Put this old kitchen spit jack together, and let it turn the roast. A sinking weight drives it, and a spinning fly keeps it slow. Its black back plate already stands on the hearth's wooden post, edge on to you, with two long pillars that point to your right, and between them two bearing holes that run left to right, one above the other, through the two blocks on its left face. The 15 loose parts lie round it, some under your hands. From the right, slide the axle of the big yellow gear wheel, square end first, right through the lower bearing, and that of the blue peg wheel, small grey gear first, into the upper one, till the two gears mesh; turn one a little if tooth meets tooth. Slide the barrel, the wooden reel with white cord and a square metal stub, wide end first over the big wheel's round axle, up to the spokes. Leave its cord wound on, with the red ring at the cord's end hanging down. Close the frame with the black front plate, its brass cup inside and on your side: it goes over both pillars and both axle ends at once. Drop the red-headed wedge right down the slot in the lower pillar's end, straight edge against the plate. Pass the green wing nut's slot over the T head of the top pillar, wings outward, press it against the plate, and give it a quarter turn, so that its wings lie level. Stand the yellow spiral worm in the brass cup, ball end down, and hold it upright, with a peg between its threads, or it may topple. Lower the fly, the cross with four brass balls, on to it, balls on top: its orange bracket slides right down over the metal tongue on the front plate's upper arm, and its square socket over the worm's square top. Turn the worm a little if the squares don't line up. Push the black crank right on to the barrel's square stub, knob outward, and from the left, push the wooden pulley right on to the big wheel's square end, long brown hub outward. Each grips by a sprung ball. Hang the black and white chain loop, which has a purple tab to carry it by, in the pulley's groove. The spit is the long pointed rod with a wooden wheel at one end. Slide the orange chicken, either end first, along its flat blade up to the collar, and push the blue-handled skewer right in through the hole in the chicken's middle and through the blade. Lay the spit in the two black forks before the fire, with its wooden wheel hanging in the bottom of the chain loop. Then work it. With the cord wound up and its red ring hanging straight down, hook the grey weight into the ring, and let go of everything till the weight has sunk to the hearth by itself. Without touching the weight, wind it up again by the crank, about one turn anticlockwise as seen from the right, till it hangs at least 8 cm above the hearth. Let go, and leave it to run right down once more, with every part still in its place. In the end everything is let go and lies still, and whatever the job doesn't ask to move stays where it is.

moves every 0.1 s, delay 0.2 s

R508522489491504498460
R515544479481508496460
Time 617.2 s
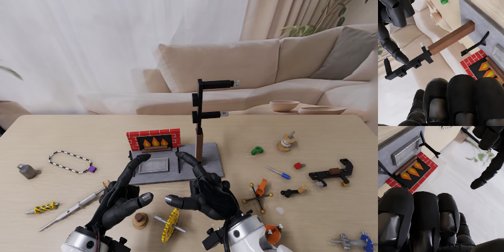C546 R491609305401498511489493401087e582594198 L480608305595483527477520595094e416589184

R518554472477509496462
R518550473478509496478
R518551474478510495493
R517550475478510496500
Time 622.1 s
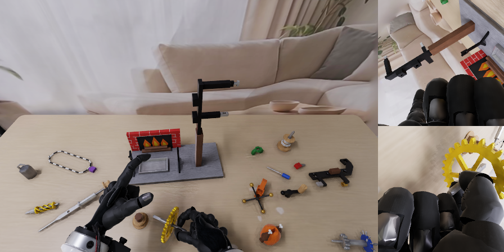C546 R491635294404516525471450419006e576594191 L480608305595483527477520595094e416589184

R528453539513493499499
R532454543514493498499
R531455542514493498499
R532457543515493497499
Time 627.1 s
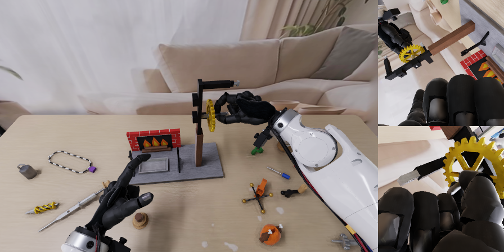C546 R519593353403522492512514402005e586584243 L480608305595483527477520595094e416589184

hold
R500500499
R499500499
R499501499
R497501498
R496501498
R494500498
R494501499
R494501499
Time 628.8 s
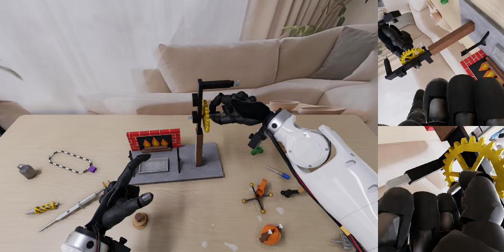C546 R515593352403522492511514402005e585584243 L480608305595483527477520595094e416589184

hold
hold
hold
hold
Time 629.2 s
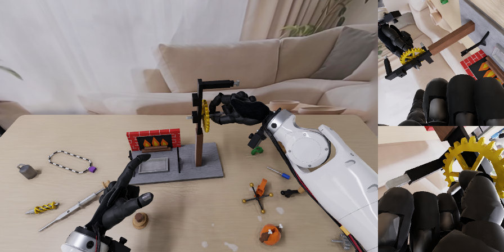C546 R515593352403522492512514402005e585585243 L480608305595483527477520595094e416589184

R498500499
R496501499
R495501499
R500500500
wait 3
R501500500499502501500
R503501500498503502500
R502501500
R501500500
hold
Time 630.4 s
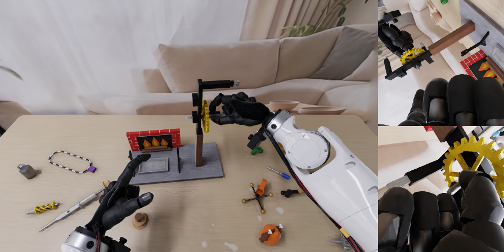C546 R515593352402520493510513401005e585585242 L480608305595483527477520595094e416589184

R499500500
hold
R499500500
R498500500
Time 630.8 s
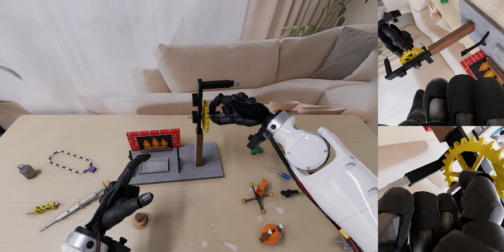C546 R514593352402520493509513401005e585585242 L480608305595483527477520595094e416589184

R497500500
R496500500
R496500500
R497500500
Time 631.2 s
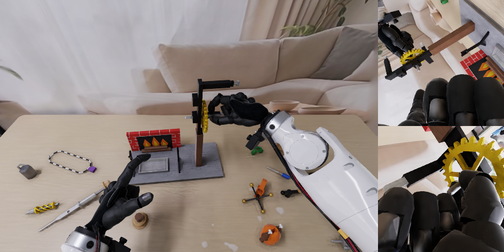C546 R513593352402520493509513401005e584585242 L480608305595483527477520595094e416589184

hold
R500500500
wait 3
R500500500500500500519
R500500500500500500519
R500500500500500500509
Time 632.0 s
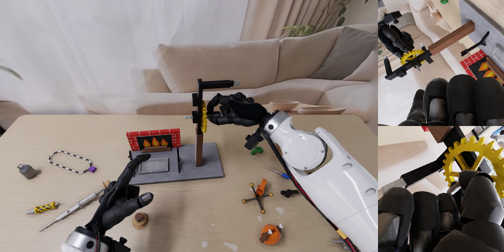C546 R513593352402520493509513401007e584585242 L480608305595483527477520595094e416589184

hold
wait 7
R514498501
R528495502
R543494497496503500500
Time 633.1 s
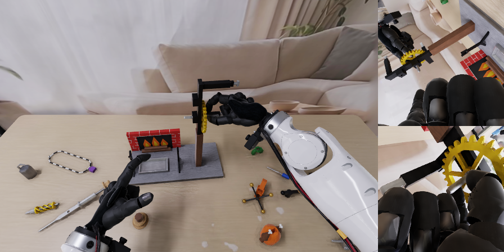C546 R514593351402519492510513401016e586585241 L480608305595483527477520595094e416589184

R547493490492504501500
R550496479487506501500
R552497472483507502500
R552497467482507502500
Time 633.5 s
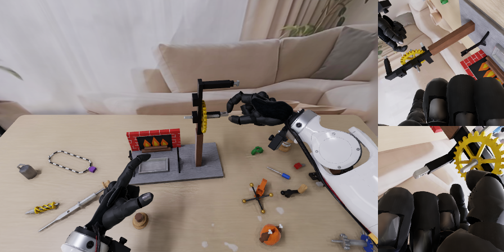C546 R532590348401517496504500400016e595581234 L480608305595483527477520595094e416589184

R551496468482508502500
R551497468482508502500
R552497468482507502500
R552502468482507502500
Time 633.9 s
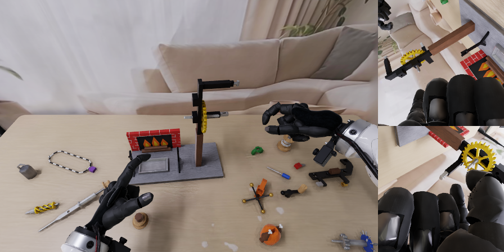C546 R554589335401511503494473404016e608574219 L480608305595483527477520595094e416589184

R552506469482508501500
R551515470482507501500
R550520471483507502500
R549529473483508502500
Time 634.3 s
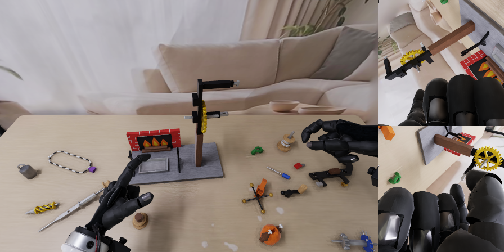C546 R576593320401509510486445417016e616564206 L480608305595483527477520595094e416589184

R546534475484507501500
R543538476485507502500
R542540477485507502500
R541541477485507502500
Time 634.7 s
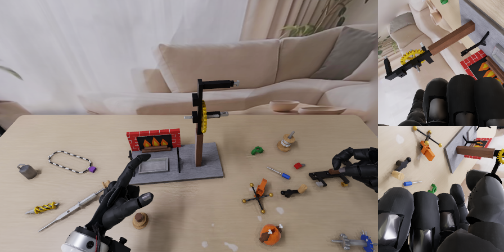C546 R592605311402509517482430431016e618560201 L480608305595483527477520595094e416589184

R540542477485506502500
R540542477486506502500
R540541478486506502500
R540541477486506502500
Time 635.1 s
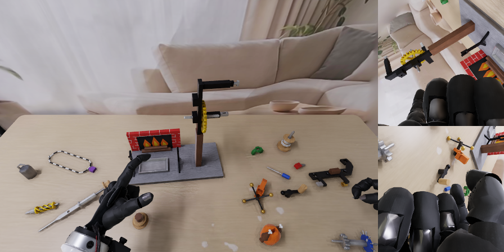C546 R608622302403510523479416449016e618560203 L480608305595483527477520595094e416589184

R541542477486506502500
R540542478485507502500
R539541478485507502500
R524523489492505501500
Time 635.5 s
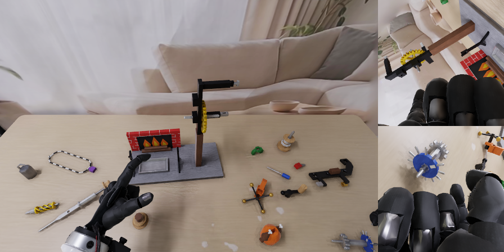C546 R624639292405513528479407470016e617563211 L480608305595483527477520595094e416589184

R508506499498503500500
hold
hold
hold
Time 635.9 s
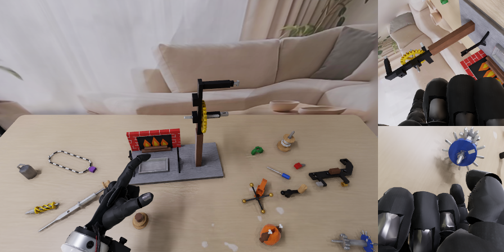C546 R629645289406514531478405477016e615566218 L480608305595483527477520595094e416589184

hold
R498500499
R495501499
R495501499501501500500
R495500499
R494500497
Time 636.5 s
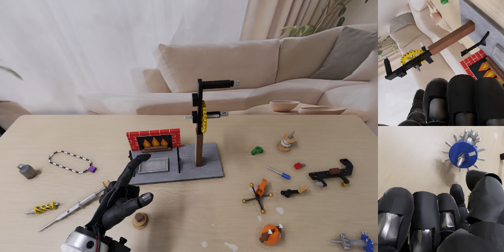C546 R628645289406514531478405477016e615566216 L480608305595483527477520595094e416589184

R494500498500500499500
R494501498
R493500498501500499500
R495500499
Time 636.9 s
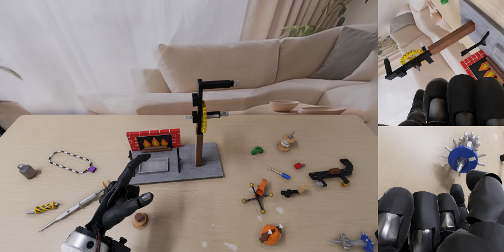C546 R626646288406515532477405477016e616565212 L480608305595483527477520595094e416589184

R495501498
R494501499
R495501499
R495501499
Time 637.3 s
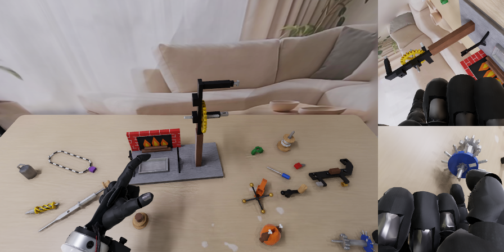C546 R623646287407515532476406477016e616565209 L480608305595483527477520595094e416589184

R494501499
R494501499
R494501499
R493501500
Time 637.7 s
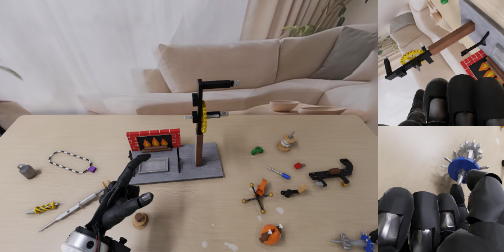C546 R621647287407516532476406477016e616564207 L480608305595483527477520595094e416589184

R494501500
R497501500
hold
hold
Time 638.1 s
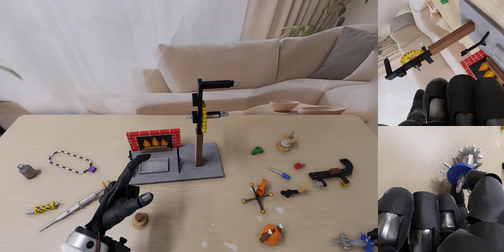C546 R620647286407515532476406477016e616564206 L480608305595483527477520595094e416589184

hold
R500500500500501500482
R500500500500501500482
hold
hold
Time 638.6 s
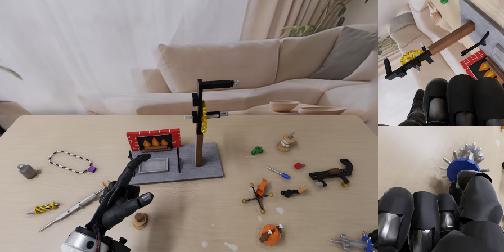C546 R620647286407516533476406477004e616564206 L480608305595483527477520595094e416589184

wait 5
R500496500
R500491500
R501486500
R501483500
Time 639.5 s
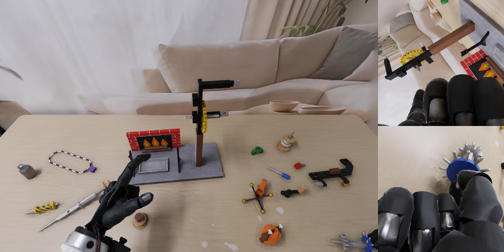C546 R619646286407515533477406477004e617563205 L480608305595483527477520595094e416589184

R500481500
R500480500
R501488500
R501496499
